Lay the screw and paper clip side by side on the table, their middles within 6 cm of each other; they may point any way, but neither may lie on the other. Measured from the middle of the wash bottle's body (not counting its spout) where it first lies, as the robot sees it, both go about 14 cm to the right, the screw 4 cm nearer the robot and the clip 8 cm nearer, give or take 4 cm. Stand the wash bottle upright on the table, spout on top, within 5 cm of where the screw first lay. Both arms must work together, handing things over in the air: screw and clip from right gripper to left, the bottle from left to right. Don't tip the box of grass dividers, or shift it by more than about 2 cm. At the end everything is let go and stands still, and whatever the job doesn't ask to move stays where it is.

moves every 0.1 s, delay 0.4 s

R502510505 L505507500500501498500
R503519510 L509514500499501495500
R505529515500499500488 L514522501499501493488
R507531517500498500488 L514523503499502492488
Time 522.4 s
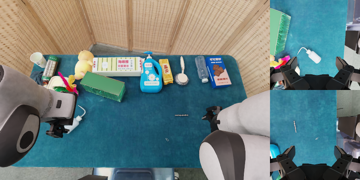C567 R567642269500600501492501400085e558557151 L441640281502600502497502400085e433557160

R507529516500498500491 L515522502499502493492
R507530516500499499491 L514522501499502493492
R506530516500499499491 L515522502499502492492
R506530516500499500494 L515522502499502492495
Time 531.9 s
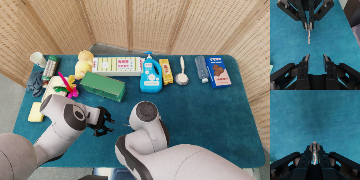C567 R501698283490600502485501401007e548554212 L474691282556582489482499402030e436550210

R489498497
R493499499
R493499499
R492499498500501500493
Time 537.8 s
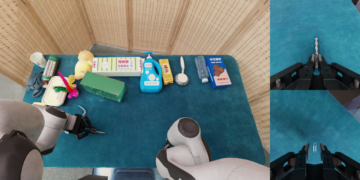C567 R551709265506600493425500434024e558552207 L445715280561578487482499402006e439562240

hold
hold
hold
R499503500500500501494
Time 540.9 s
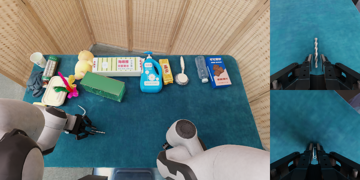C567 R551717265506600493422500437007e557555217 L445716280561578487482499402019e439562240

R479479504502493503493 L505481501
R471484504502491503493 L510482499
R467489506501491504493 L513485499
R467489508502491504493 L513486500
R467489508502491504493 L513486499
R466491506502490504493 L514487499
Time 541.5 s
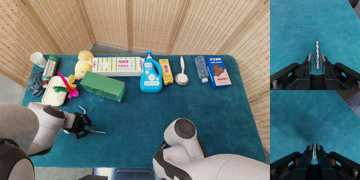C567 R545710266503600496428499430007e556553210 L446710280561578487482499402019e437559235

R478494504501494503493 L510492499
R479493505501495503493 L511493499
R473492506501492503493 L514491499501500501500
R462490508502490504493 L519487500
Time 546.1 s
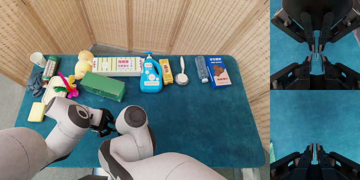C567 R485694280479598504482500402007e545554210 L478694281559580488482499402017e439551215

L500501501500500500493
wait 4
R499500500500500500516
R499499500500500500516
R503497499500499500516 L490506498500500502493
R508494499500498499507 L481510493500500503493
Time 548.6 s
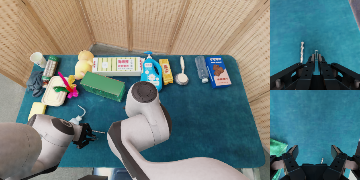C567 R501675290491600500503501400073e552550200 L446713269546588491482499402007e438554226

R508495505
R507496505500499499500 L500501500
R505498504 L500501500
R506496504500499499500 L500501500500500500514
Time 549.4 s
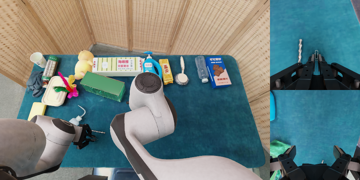C567 R505671293494600500508500400082e553550199 L445715269546588491482499402007e439556229

R502501501
R502501501
R502501501
R502501501
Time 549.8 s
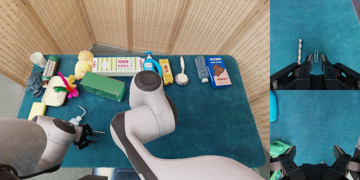C567 R506670293495600499510500400082e553550198 L445716269546588491482499402019e439556229

R501500502
R501500502
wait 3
L499489501
L498479502499499501500
L488470507499492504514
L480471507498487507514
L476477507497485508523
L476481508497484508514
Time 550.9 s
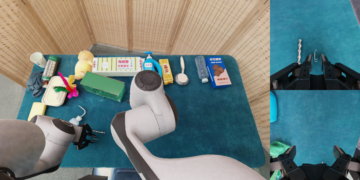C567 R507670294495600500510500400082e553550199 L445714269546588491482499402019e438555226

L476489508497484509520
L478493507497484509511
L481497508497484509514
L481498509498484509508
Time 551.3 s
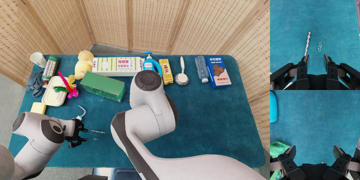C567 R507670294495600500510500400082e553550199 L437703273538592496503495400038e431550210

L480499508497484509513
L479500507497483509507
L479500508497483509512
L480500509497484509507
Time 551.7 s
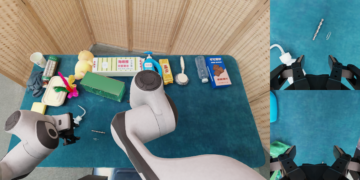C567 R507670294495600500510500400082e553550199 L427700276526596500528493404057e429550206

L488500505498492505500
L489500505499493505506
L489500505498489505507
L487500506498490506505
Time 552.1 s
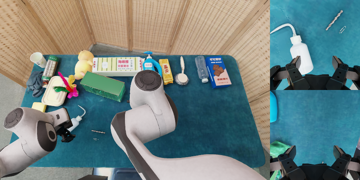C567 R507670294495600500510500400082e553550199 L418700279514599502552494415072e430550207

L493500504499496503500
L495501502499497502500
L494501502499494503500
L491501504499494504500
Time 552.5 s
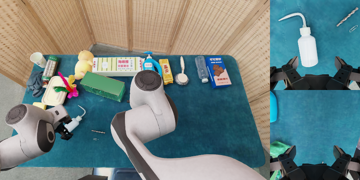C567 R507670294495600500510500400082e553550199 L413700281506600500564497423081e430550209

L494500503499496502500
L497504502
L499506501
L499506502
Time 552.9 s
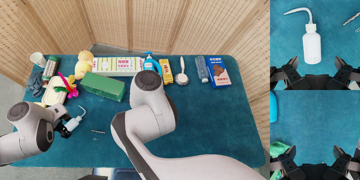C567 R507670294495600500510500400082e553550199 L411701282502600499569498428081e430550211

L500502502
hold
hold
hold
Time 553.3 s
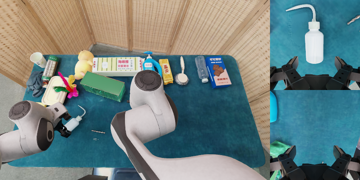C567 R507670294495600500510500400082e553550199 L409702282501600498571498430081e430551213

hold
L498509501500499501500
L497517500
L497515501
L499511502501500500491
L499508502501500500491
L498512500500500500494
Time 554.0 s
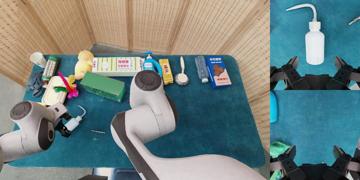C567 R507670294495600500510500400082e553550199 L409703282501600498571498430081e430551215

L498511500
L498507502
L499505501
L499506501
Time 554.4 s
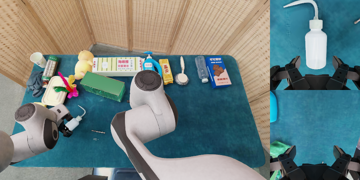C567 R507670294495600500510500400082e553550199 L408710282500600499572499430071e430554223

L499507501
L499507500
L499504500501500500460
L499502501501500500460
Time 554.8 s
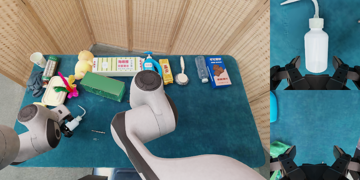C567 R507670294495600500510500400082e553550199 L408712282500600498572499430071e430555227

L499501500500500500460
L500501500500500500460
L500501500500500500460
L500501500500500500460
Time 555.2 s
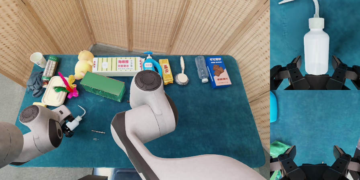C567 R507670294495600500510500400082e553550199 L408714283500600499572499430062e430556229

L500501500500500500460
R498500500 L503490500501501498460
R496501500 L506480501501503497490
R493501500 L519478501503506494490
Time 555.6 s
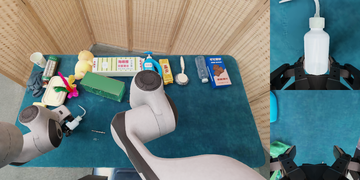C567 R507670294495600500510500400082e553550199 L408714283500600499572499430045e430556229

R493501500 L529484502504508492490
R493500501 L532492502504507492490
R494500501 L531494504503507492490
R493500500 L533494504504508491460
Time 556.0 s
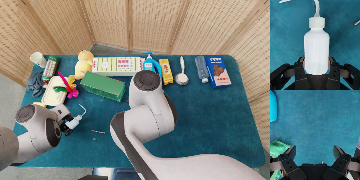C567 R505670294495600500510500400082e552550199 L410709283504600501569498428045e430554224

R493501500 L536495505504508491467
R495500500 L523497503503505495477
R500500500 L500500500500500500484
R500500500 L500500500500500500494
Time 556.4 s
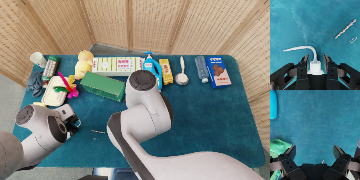C567 R503670294495600500510500400082e552551200 L422706285514599504561495421033e433552218

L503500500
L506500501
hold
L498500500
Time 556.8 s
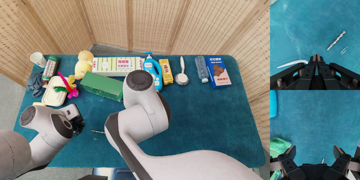C567 R501670294495600500510500400082e552551201 L431705286522597507555493417001e435552217

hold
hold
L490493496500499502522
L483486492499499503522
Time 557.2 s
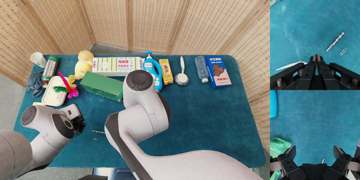C567 R501670294495600500510500400082e552551201 L433705286522597506554493416001e435552217

L474486485498499505540
L471492481497498506540
L471497483497498506531
L472499484498498507540
L473500485498498506534
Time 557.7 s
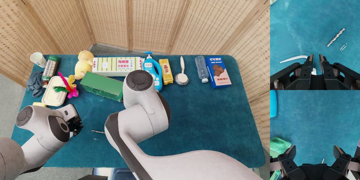C567 R501670294495600500510500400082e552551201 L428701284519598506555495417019e434551212

L475503485498498506524
L483501491498499504514
L487501493499499503514
L489502493499499503509
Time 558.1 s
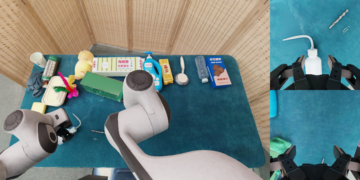C567 R501670294495600500510500400082e552551201 L416700277511599503558496419057e433550206

L488502493499499503506
L491502495
L493502496499500502500
L494502496
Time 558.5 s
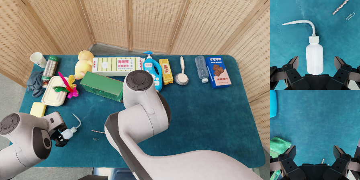C567 R501670294495600500510500400082e552551201 L409701273505600501560498420082e432549205

L493503497500499502500
L494503497
L494504496499500502500
L496503498
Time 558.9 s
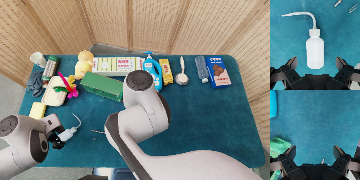C567 R501670294495600500510500400082e552551201 L406701271503600500560498420085e432549205

L498501500
hold
hold
hold
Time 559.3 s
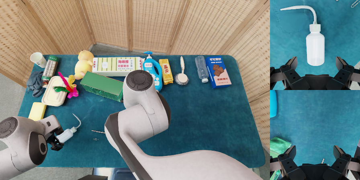C567 R501670294495600500510500400082e552551201 L403702269501600499561499421085e431550206

L498509500500499500500
L496517499
L496515499500499500500
L497511500501499500487
L497508500501499500487
L498512499500500500491
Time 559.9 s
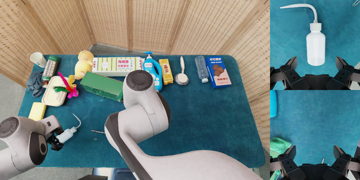C567 R501670294495600500510500400082e552551201 L402704269500600499561499421085e430550208

L499511500
L498508501
L499505500
L499506500
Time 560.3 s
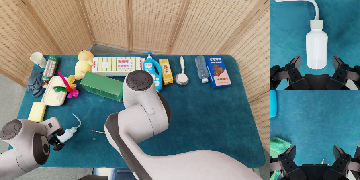C567 R501670294495600500510500400082e552551201 L401710268500600499563499422072e427552215

L499506501
L499506501
L500504501500500500460
L500502500500500500460
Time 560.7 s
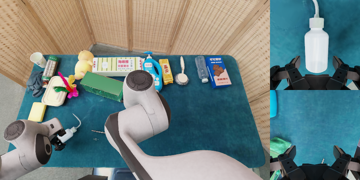C567 R501670294495600500510500400082e552551201 L401713268500600499562499422072e425553220

L500501500500500500460
L500501500500500500460
L500501501500500500460
L500501500500500500460
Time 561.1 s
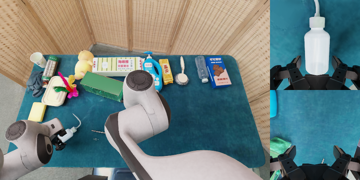C567 R501670294495600500510500400082e552551201 L401714268500600499562499422063e424554222

L500501500500500500460
R499500499 L502490501501501499460
R498500498 L505480501501503497490
R497500497500501500500 L519478502502505494490
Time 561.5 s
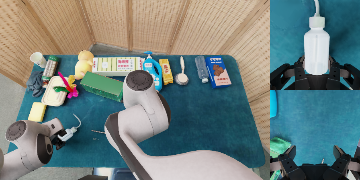C567 R501670294495600500510500400082e552551201 L401715268500600499562499422045e424554222

R496500497 L530484504503506492490
R496500497 L532492506503506492490
R496500497500502500500 L530494507502506493490
R496500497 L531494507503506492490
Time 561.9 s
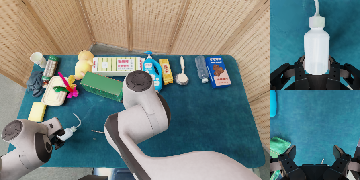C567 R501670294496600500510500400082e551551201 L403710269503600500560498420045e427552217

R495501497 L537495508503506492490
R497501498 L522497505502504495490
R497501498 L520496506502504495490
R497500498500502501500 L526496506503505493490
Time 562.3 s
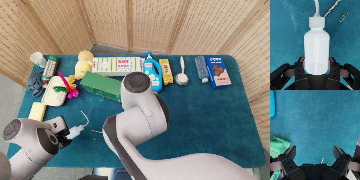C567 R500670292496600500508500400082e551551200 L416706272514599503552495415045e433550211

R496500497 L538495508503506491490
R497500498 L523497505502504495490
R496501498 L520496506502504495490
R496501498501501500500 L527496507503506494490
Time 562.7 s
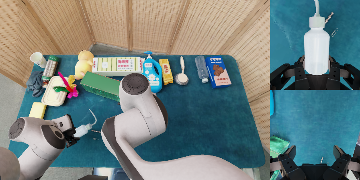C567 R499671291496600499507500400082e551551200 L427705274523597505545494411045e435550210

R495501497 L538495509503507492490
R497501498 L523498505502503495490
R498502499500501500500 L520498505501503495490
R498504499 L527497506502506493490
